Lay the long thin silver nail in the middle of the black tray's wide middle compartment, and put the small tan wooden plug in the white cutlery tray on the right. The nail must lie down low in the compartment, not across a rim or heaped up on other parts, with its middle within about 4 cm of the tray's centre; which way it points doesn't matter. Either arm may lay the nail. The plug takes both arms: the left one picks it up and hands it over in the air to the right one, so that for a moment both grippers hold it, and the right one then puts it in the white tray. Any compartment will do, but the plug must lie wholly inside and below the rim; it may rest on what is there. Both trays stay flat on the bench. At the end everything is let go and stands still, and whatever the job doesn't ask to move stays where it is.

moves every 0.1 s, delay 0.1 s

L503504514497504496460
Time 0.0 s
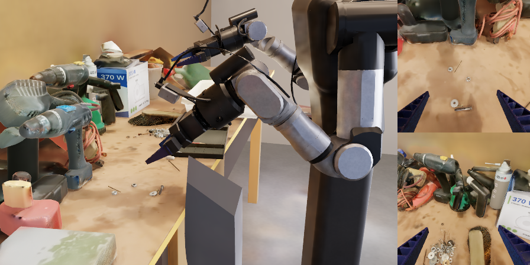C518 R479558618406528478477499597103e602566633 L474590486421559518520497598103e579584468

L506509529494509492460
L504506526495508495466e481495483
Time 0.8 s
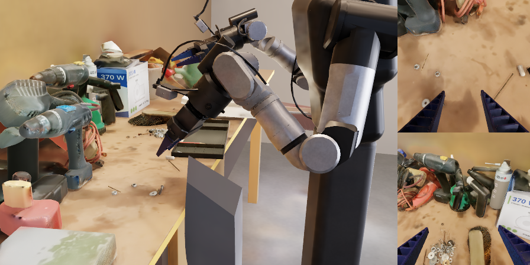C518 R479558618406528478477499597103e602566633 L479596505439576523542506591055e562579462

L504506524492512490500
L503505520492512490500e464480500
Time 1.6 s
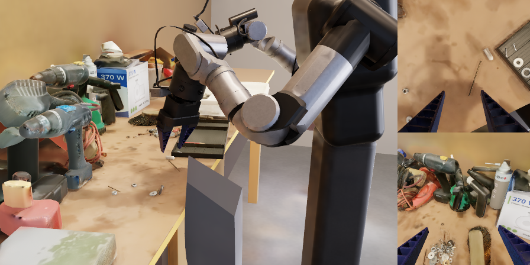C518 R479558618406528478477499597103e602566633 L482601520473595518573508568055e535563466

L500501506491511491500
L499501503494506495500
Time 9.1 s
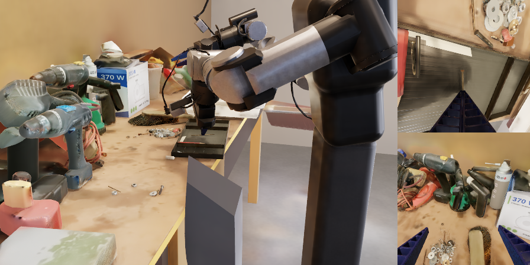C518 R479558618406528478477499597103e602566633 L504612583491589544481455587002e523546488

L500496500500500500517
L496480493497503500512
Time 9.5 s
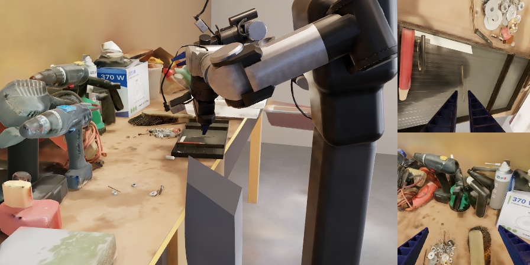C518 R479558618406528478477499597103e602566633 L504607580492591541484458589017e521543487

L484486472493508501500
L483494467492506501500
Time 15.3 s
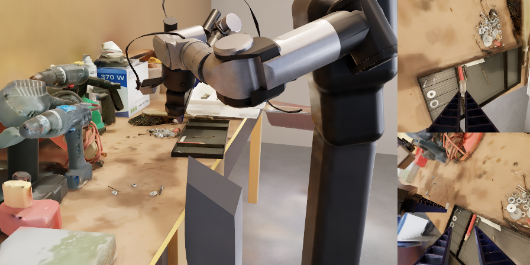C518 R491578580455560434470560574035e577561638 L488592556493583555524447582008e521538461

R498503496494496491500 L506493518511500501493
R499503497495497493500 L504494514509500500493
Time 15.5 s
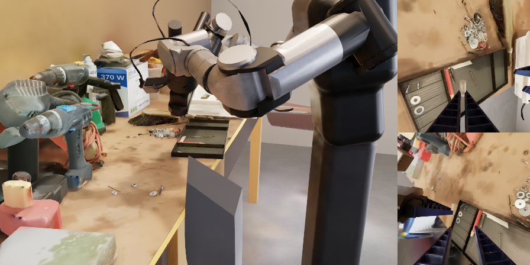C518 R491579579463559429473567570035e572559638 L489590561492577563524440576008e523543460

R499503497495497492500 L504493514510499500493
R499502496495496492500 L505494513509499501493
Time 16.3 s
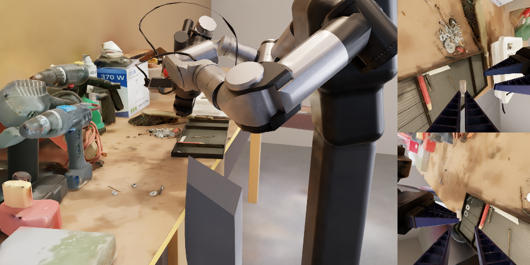C518 R490581577477557421480577561035e564557636 L492587569490562578524426562008e528550457

R500501498498498497500e495493504 L501497506506499500493
R499502499499499497500 L501498505505499500493
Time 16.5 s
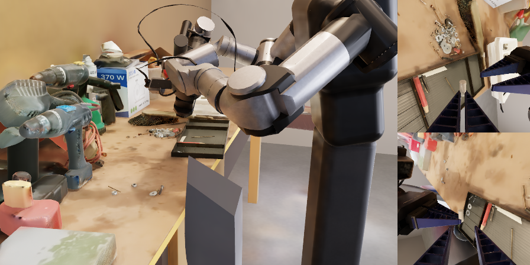C518 R490580577479556420481578559035e563556636 L492586570490558580524423559008e529552457

L501499503
hold
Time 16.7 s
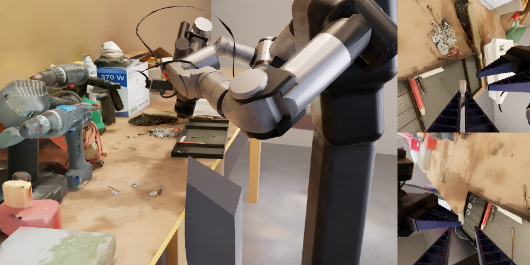C518 R490581577481556419482579559035e562555637 L492586571489556582524421557008e530553457

hold
hold
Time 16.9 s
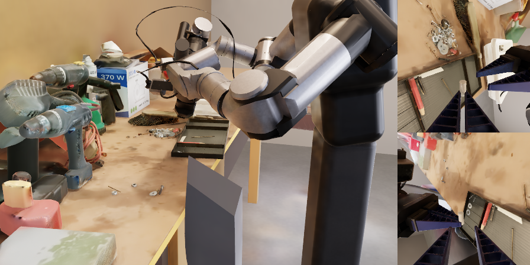C518 R490581576481556419482579559035e562555637 L492586571489556582524421557008e530553457

R499503493
R497506489
R497507487
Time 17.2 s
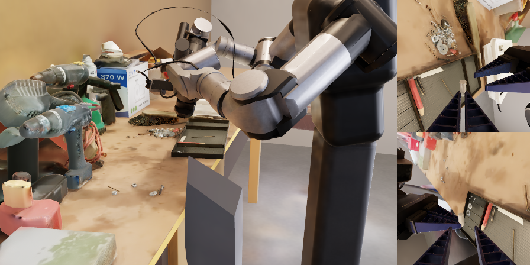C518 R490582575481556419482579559035e562556636 L492586571489556582524421557008e530553457

R497505490
R498503493
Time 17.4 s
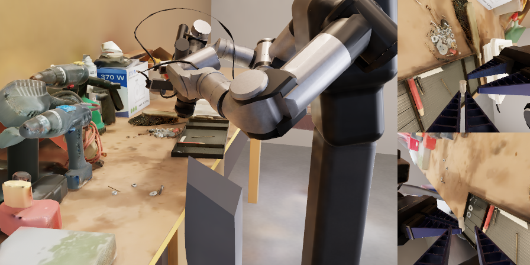C518 R489583573481556419483579559035e561557635 L492586571489556582524421557008e530553457

R498503494
R498503494
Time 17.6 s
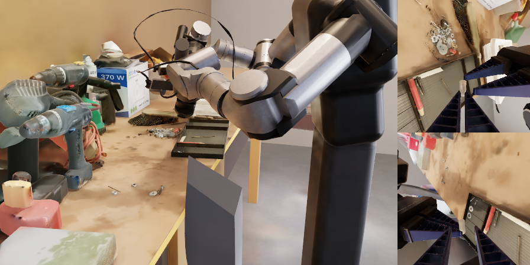C518 R489584572481556419482579559035e561557634 L492586571489556582524421557008e530553457

R498503494
R498503494
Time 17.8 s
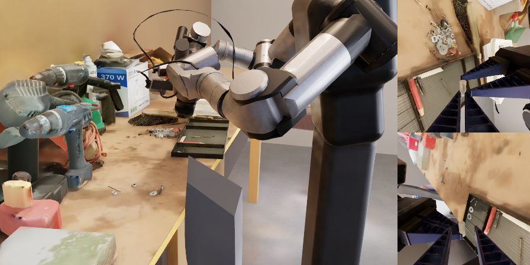C518 R489585570481556419482579559035e560558634 L492586571489556582524421557008e530553457

R498504494
R499502496
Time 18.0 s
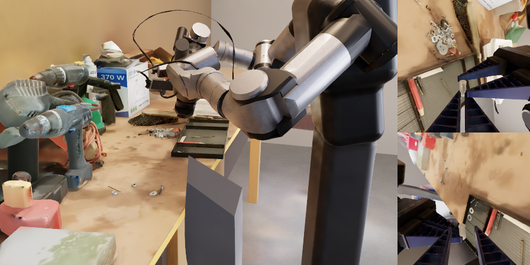C518 R488585569481556419482579559035e560558633 L492586571489556582524421557008e530553457

hold
hold
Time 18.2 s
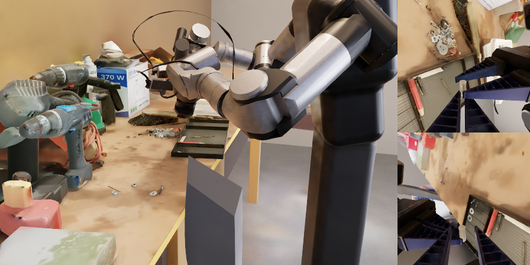C518 R488586569481556419482579559035e560558633 L492586571489556582524421557008e530553457

hold
R499500500500500501465
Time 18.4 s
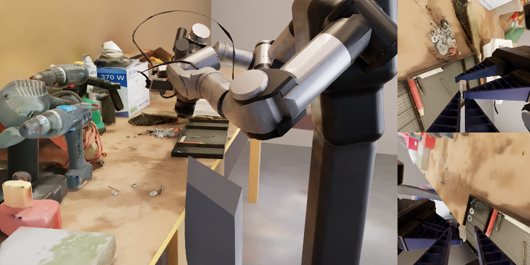C518 R488586569481556419482579559035e560558633 L492586571489556582524421557008e530553457

R500500500500500501465
R500500500500500500480
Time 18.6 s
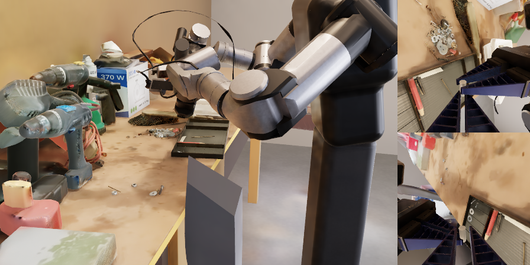C518 R488585569481556419482579559014e560558633 L492586571489556582524421557008e530553457

R500501501500500500492
R500501501500500500492
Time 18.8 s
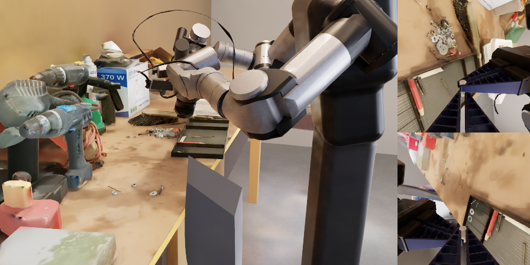C518 R488585569481556419482579559008e560558633 L492586571489556582524421557008e530553457

R500500501500500500492
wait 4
L500500499500500500519
L500500499500500500519
L500500499500500501514
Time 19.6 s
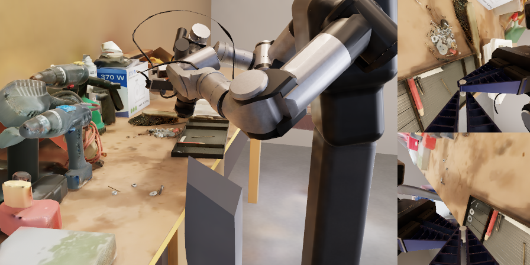C518 R488585569481556419482579559008e560558633 L492586571489556582524421557017e530553457

hold
R503498514502501499492 L501496493
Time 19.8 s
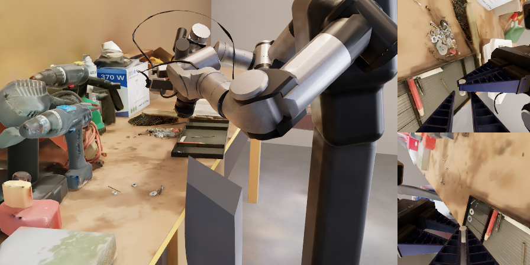C518 R488585569481556419482579559008e560558633 L492586571489556582524421556025e530553456

R506496529505501498492 L501492487
R506496527505502498492 L501492488
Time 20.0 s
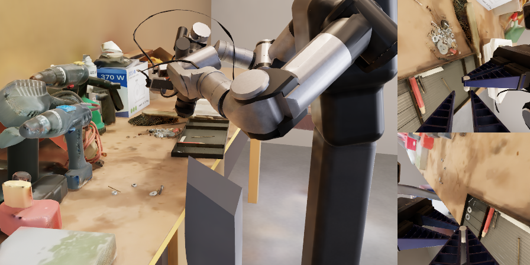C518 R489585573481558421483578561008e561557635 L492585569489556582524421557025e531553455

R506499527506502497492 L502494491
R508502531507502497492 L502494491
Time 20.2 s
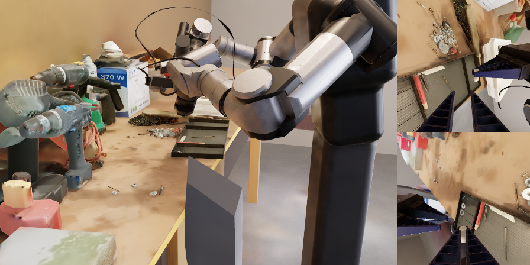C518 R490585579481561424485575564008e562554637 L493583567489556582524421557025e531552453

R506501535508503497492 L501493490
R505501521505502497492e505485512 L501496494
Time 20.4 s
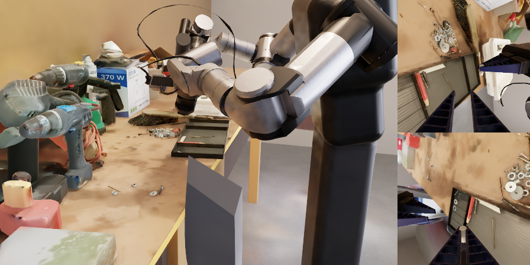C518 R492585586481566427488572569008e563552640 L493582565489556582524421557025e531551451

R504501521505502498492e505484513 L501497495
R507504529507502497492 L502496494
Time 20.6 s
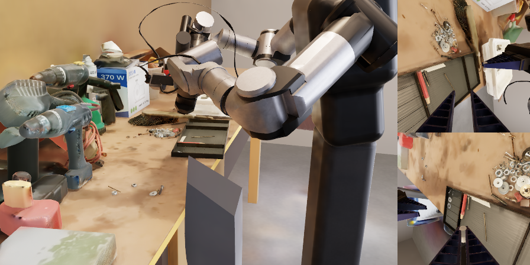C518 R493585591481569430490569571008e564549643 L493581564489556582524421557025e532551450

R508503535508503496492 L501495492
R504501521505502497492 L501497495
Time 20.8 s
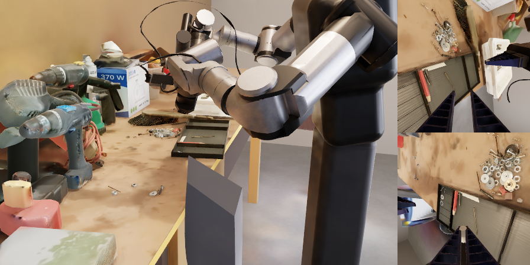C518 R494586597482573435493565575008e566546645 L493580562489556582524421557025e532550449

R504502521505502498492 L501497496
R506502529507502497492e506480511 L502496495
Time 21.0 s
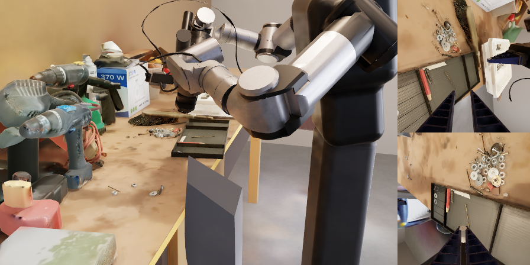C518 R495586602482576438495562578008e566543647 L493579561489556582524421557025e532550448

R507502536508503497492e507476513 L501496493
R505502521505502498492 L501498496
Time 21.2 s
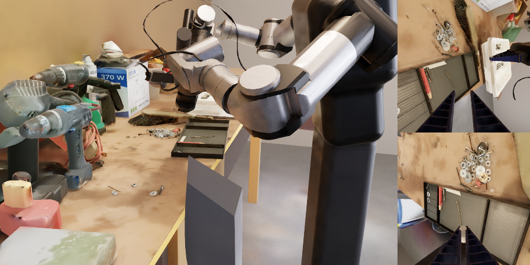C518 R496586609482580442498558581008e568540649 L493579560489556582524421557025e533549447

R505503520505501497492 L501498497
R507504529507502496492 L501497496
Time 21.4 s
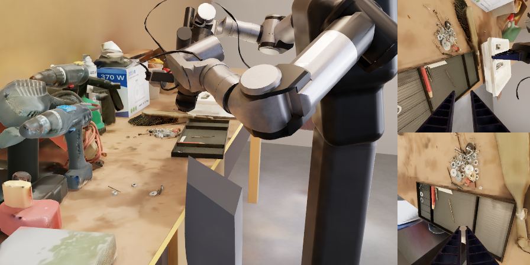C518 R498587614483582446500555584008e568537650 L494578559489556582524421557025e533549446

R506502535508503497492e504480508 L501497495
R504501521505502498492e504483506 L501498497
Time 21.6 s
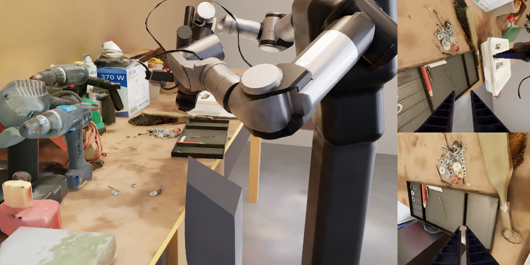C518 R499587620484586451502550586008e569534651 L494577558489556582524421557025e533549446

R505502521505502498492 L501498497
R506502528507502497492 L501498496
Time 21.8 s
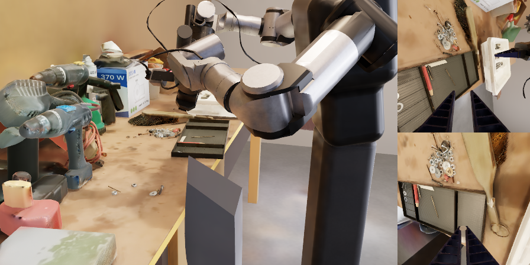C518 R500588625485588454504547588008e570530653 L494577558489556582524421557025e533549445

R508503536508503496492 L501498496
R504501521505502498492 L501499497
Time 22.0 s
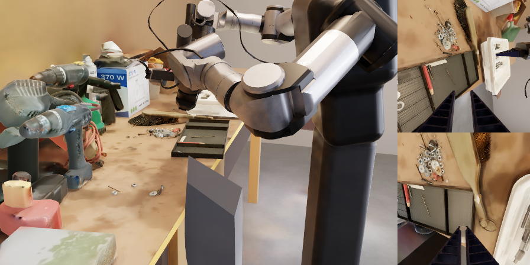C518 R501588632486590460507542591008e570529653 L494577557489556582524421557025e533548445

R504501521505502498492e500486502 L501499498
R506503529507502497492e499484502 L501498497
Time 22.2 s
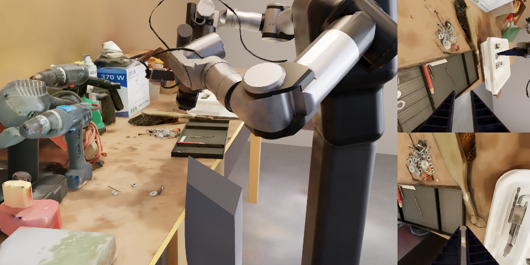C518 R502588637487592463509538592008e570526654 L494576557489556582524421557025e534548444

R506503536509503496492 L501498497
R503502521505502498492 L500499498
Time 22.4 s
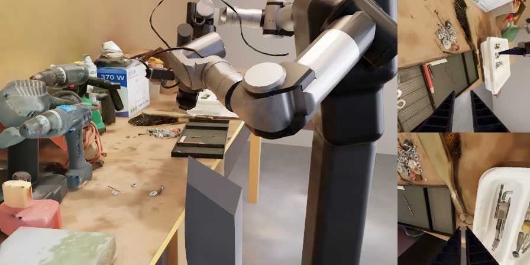C518 R504589644489594469511532594008e570524654 L494576556489556582524421557025e534548444

R502502520505501498492 L501499498
R504505530507502497492 L501498497
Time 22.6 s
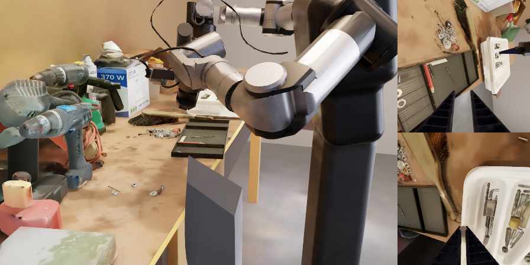C518 R505589648490596473513528595008e570523654 L494576556489556582524421557025e534548443

R504506534508503497492 L501498497
R503503520505502498492 Le502504501
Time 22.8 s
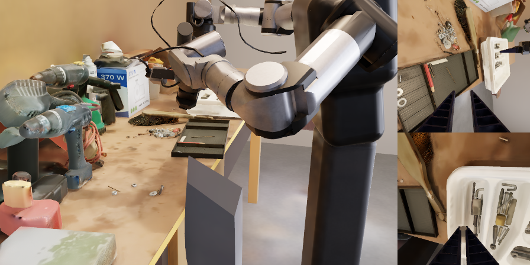C518 R506591655492597479515522596008e569522654 L494575555489556582524421557025e534548443

R501503517504502498492e495493499 L500500499e502504501
R501505522505502498492e492493498 L500499499
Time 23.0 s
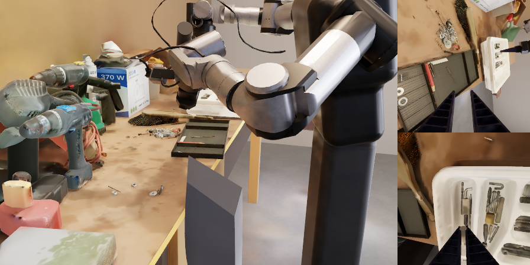C518 R506591659493598482516519597008e568522653 L494575555489556582524421557025e534548443

R502505522505502498492
R501504517505501498492 L500500499
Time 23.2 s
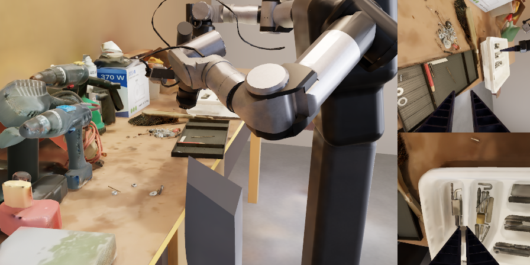C518 R507592664494599486518515597008e567520653 L494575555489556582524421556025e534548443

R499504512504501498492 L501500499
R499503507
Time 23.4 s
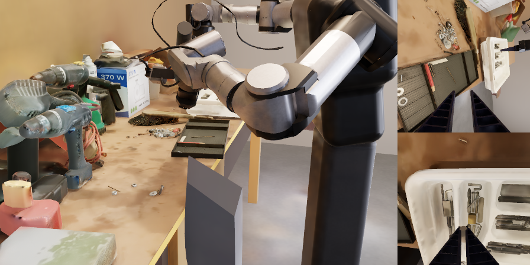C518 R507593668496599490519511598008e565520653 L494575555489556582524421557025e535548443

R500502506502501499492
R500502506504501498492
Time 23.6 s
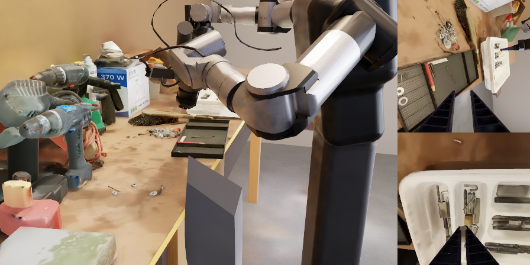C518 R507594670496600491520509598008e564521652 L494575554489556582524421557025e535548443

R499502505504501498492
R499502504503501499492e498494499
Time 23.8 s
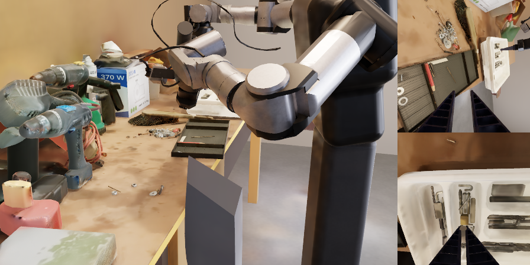C518 R507594671498600494521506598008e564520652 L494575554489556582524421557025e535548443

R500502504503501499492e498494500
R500501506504501498492
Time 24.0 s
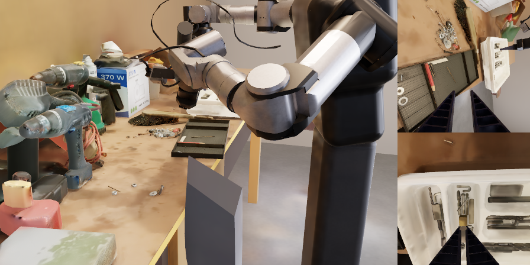C518 R507595672499600496522504598008e563520652 L494575554489556582524421557025e535548443

R499501504503501499492
hold
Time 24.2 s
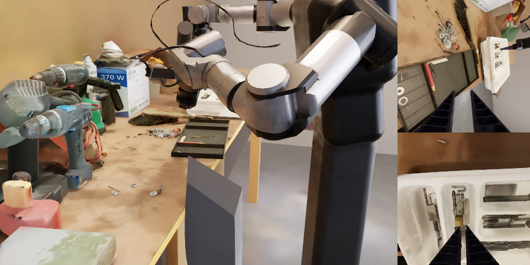C518 R507595673500600499523501597008e563519652 L494575554489556582524421557025e535548443

hold
hold
